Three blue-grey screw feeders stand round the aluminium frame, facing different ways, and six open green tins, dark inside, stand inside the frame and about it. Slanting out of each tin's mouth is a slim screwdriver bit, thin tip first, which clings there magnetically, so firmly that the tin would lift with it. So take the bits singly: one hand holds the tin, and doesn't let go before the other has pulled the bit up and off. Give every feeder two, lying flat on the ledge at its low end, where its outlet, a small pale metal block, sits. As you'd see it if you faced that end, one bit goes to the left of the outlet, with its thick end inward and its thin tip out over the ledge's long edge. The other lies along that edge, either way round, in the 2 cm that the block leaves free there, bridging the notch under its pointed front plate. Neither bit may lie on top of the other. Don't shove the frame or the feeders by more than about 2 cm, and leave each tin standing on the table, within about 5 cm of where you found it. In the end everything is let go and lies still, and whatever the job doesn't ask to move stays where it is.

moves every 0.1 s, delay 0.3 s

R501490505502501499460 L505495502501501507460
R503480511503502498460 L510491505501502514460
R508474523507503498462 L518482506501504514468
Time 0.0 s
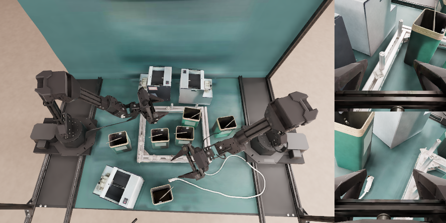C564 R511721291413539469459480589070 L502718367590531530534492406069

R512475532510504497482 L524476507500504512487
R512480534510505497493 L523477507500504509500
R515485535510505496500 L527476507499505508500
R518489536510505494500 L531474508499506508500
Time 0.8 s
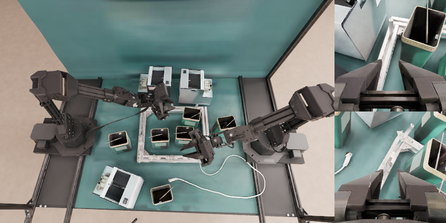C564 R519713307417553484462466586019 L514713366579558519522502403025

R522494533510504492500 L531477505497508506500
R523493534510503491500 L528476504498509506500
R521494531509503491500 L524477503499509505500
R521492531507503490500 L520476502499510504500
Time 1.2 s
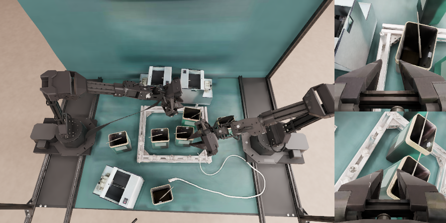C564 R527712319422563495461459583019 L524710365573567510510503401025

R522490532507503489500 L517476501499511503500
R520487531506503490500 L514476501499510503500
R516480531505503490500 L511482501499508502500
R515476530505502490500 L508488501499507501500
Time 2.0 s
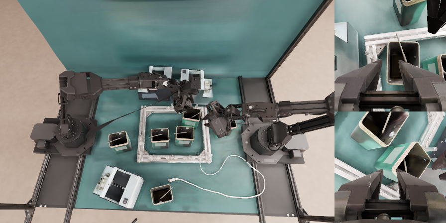C564 R545706341443581512452455575019 L534705360562578490484500401025

R505481516501501496500 L503487507501499497500
R503483514501501497500 L503486507501499497500
R501484511501500498500 L503485507501499496500
R500487508 L502488507500499497500
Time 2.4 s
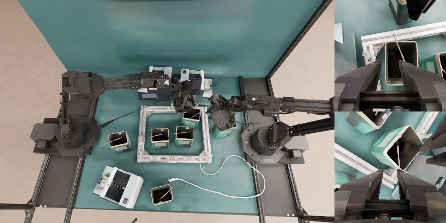C564 R549702347450585514449457575019 L535706360560579487481499402025

R498489509500501499500 L501490504
R496492508 L501492501
R496494509500501499500 L501494500
R496495510 L501495499
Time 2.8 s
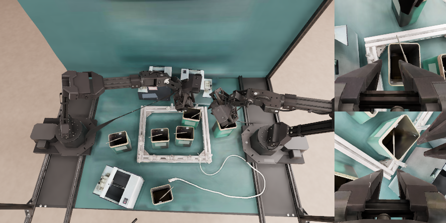C564 R551699351454587515447459574019 L535704362562578488482499402025

R495496508500500499500 L500497498
R495497505 L500497499
R495497502
R495496501
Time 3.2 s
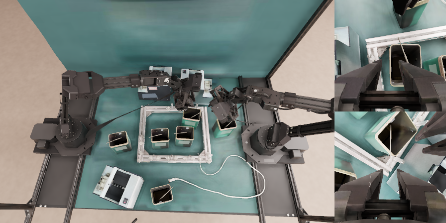C564 R551699354456588516447460574019 L536703362562577488482499402025

R495495502
R495495501
R496496501
R498497500
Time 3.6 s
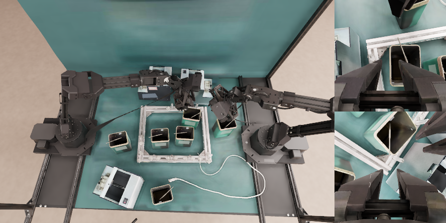C564 R551699354456588516446460574019 L536702362563577488482499402025

hold
hold
hold
hold
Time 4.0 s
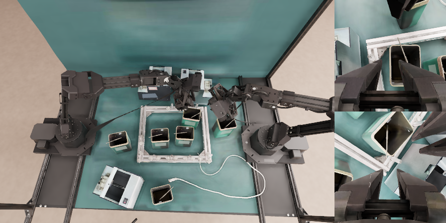C564 R550698355456588516446460574019 L536702362563577488482499402025

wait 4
R498504500 L501507499501499500500
R497508500 L503513500
R496511501 L502519499500498501500
R497514500 L501524498
R498517499499499499500 L499530497499499503500
R499517499 L498533496499499503500
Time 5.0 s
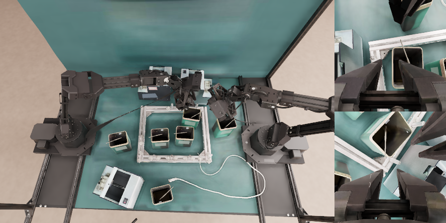C564 R549698355455588516447459574019 L537702363565576490483501401025

R500518500 L498531495499500503500
R500517499 L498530495499500503500
R501514499 L498526494498501503500
R501513499 L498524494498501503500
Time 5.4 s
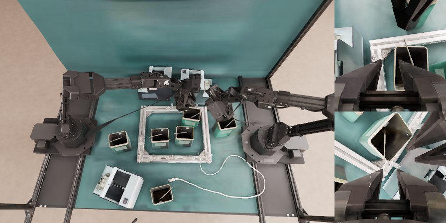C564 R547701355454587516447459574019 L537707364565575492485502401025

R501512498500499498500 L498524495499501503500
R502513499 L497524496499500503500
R503511498 L497521497499500503500
R503509497 L497521495499500503500
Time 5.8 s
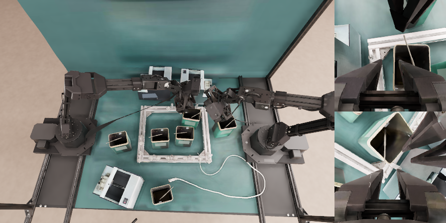C564 R546704356454587516447459574019 L537710363565575491485501401025

R503506498 L497522495499501503500
R504507497 L498520495499501503500
R504506498 L497519495498501504500
R504507497 L497516495498500504500
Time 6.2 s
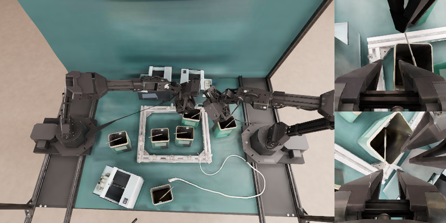C564 R546705356454588516447459574019 L537713364566575491485502401025

R503504498 L497514496499500503500
R502503499 L497514496499500503500
L498512496
L498512496499500503476
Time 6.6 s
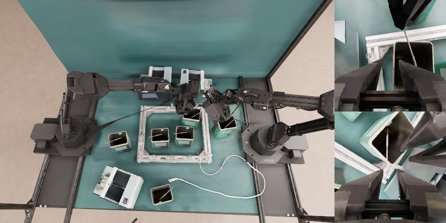C564 R547706356455588516446459574019 L537714363565576491485501401025

L498507497499500502476
L498505498500500501488
L499503498
L499503499
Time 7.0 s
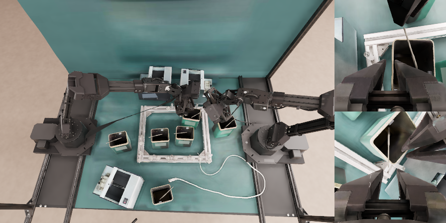C564 R547707356455588515446460574019 L537716363564577491485501401007

L499503499
L499505499
L499505499
L498505499
L499506499
L498505499
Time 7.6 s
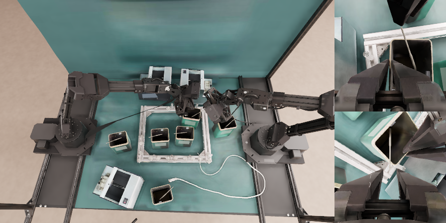C564 R547707356455588515446460574019 L537717363564576491485501401003

L499505499
L498506499
L499505499
L499505499
L499505499
L499506499
L498505498
L498505498
L499505499
R497505501 L498506499
R495509501499502500500 L499504499
R494512501 L499505499
R497508501 L499505499
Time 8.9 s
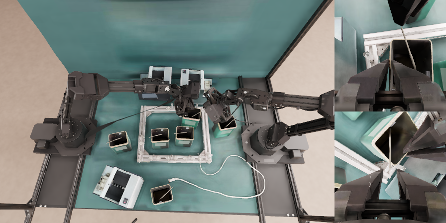C564 R547707356455588515446460574019 L537717363564576491485501401003

R498507501 L499505499
R498507501 L498506499
R497507502 L499505499
R498507501 L499504499
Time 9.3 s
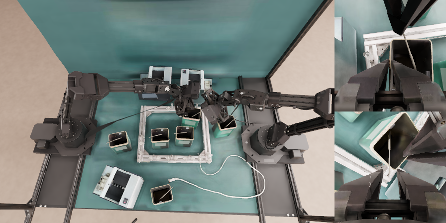C564 R545710356455588515446460574019 L537717363564576491485501401003

R498507501 L499505499
R498507501 L498506499
R499505500 L499504499
R500503500 L499505499
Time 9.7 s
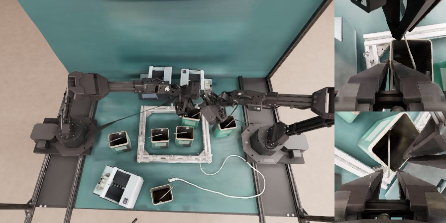C564 R544712357455588515447460574019 L537717363564576491485501401003

L499505499
L499505498
L498506499
L499505499
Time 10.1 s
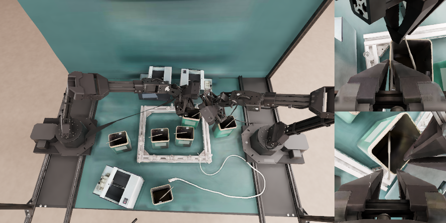C564 R543713357456588515447460575019 L537717363564576491485501401003

L498506499
L499504499
L499505499
L498506499
L498505498
R501501500500501500481 L499504499
R500500501501501500481 L498506499
R500499500501500500494 L499505499
L499504499
L498506498
L498506499
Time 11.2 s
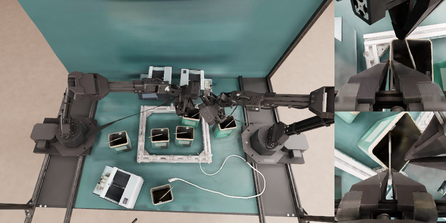C564 R544714357456588516447460575001 L537717363564576491485501401003

L499505498
L499505498
R502497501 L499504499
R503495501 L499505498
R507491501 L499504499
R509487503 L498505499
R509477504 L497505501
R506467507499502500500 L498504500
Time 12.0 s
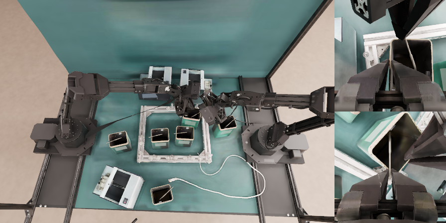C564 R544713357456588516447460575001 L537717362564576491485501401003

R511464514495505500500 L498504501
R516463519491507500500 L498505500
R517470520491508499500 L498505500
R520480522488509501500 L498505500
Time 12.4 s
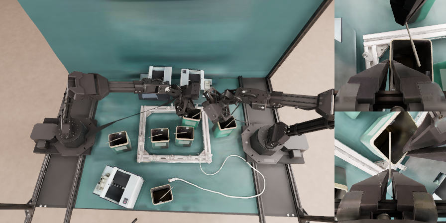C564 R547707357458589514446462575001 L537717362564576491485501401003

R523488522485509502500 L498505500
R524497527483512505500 L498502500500501501522
R523505528483514507500 L498500500500501501522
R521512527485515509500 L500497500500500500516
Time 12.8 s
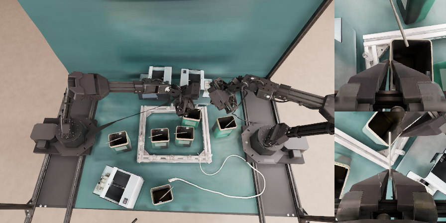C564 R555700362460592506452474584001 L537717362564576491485501401003

R521519524485515509500 L502494503
R521521524487516510500 L502488503
R522520523488517511500 L502481503
R521518523489518512500 L503470503
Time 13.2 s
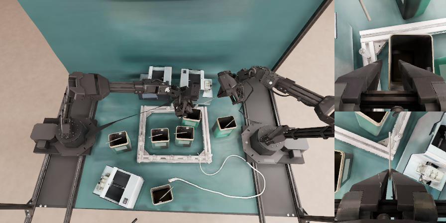C564 R564702371453588497467485593001 L536719362562578490484500401023

R520517524490518512500 L506458503501500496500
R512517524492518512500 L507451504501499495500
R505517524494518512500 L506451503501499495500
R494514517496513509500 L521459505503496493500
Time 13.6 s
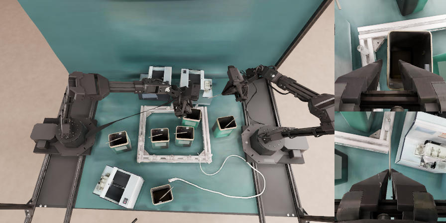C564 R571709379441581497487494599001 L535718361559580489484498401023

R486511509498508505500 L536467504504494492500
R485508504498504503500 L539476501503494492500
R489505500 L541482498503494492500
R495502499 L544482498503493491500
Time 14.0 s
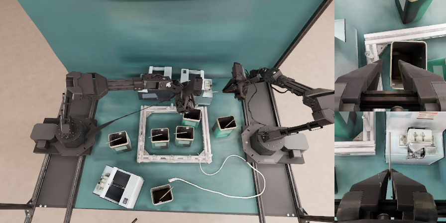C564 R573714386433574505506499600001 L538709362561579491487499401023

L546482497503492490500
L547481493503492488500
R499500499 L547477491503492487500
L546477490503492487500
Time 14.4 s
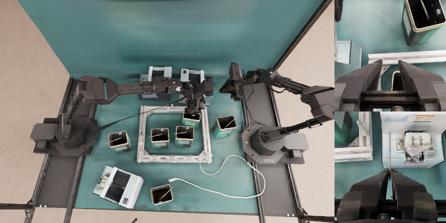C564 R570716387432573506508500600001 L551708361565576498495501400023

L531479494503495490500
L526478493502496489500
L524479494501495489500
L525478494501494488500
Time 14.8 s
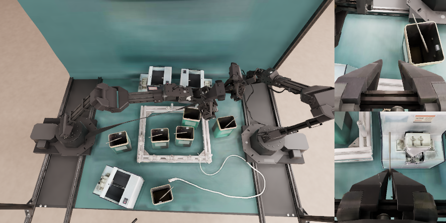C564 R570716387432573506508500600001 L564707357572569506506503400023

L523478491501496489500
L519478491501497490500
L513477495501498492500
L510479498501499492500
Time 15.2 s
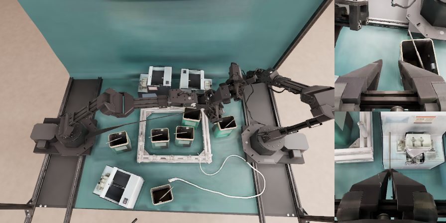C564 R570716387431572505508500600001 L571707355576564511512502401023

L509481498501499492500
L509485498500499493500
L508488497501499494500
L508487495501499493500
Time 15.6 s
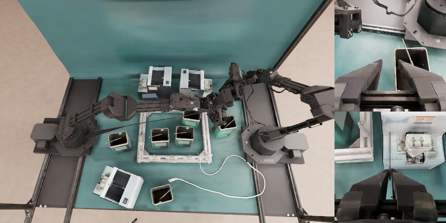C564 R570716387431572505508500600001 L575707353578561512515501401023

L508483496501499493500
L506484497500500494500
L504484499500500496500
L504482501500500496500
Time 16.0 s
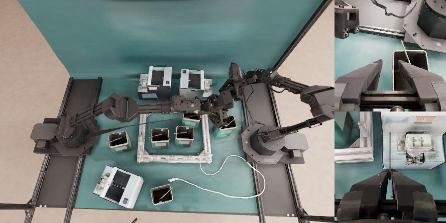C564 R570716387431572505508500600001 L576708352580559514516501401023

L503482500501500496500
L504479500501500495500
L503482500501500496500
L502483500500500496500
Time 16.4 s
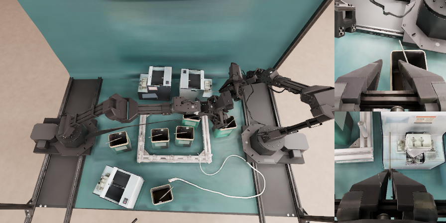C564 R570716387431572505508500600001 L577710351580559513516500401023

L501487499
L501490499
L500492499
L500494500
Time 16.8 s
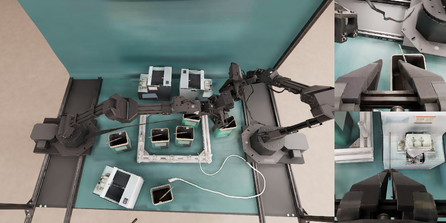C564 R570716387431572505508500600001 L578707352581556514516501401023

L500497499
hold
hold
hold
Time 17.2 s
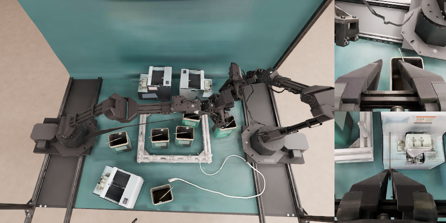C564 R570716387431572505508500600001 L578705352582555514516500401023

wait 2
R500505500
R500511500
R500515500
R500515500
R500512500
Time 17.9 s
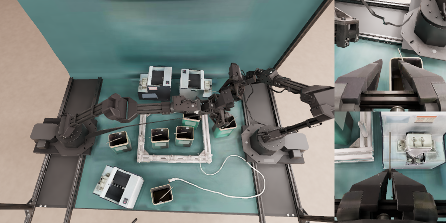C564 R570716387431572505507500600001 L578705351582555514516500401023

R500510500
R500510499
R500510499
R500507499
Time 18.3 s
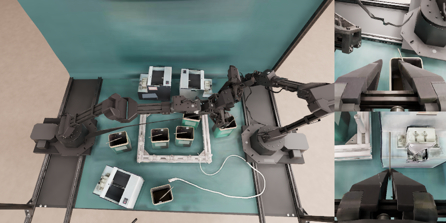C564 R570721387431572505507500600001 L578705351582555514516500401023

R500507498
R500508498
R501507497
R501504498
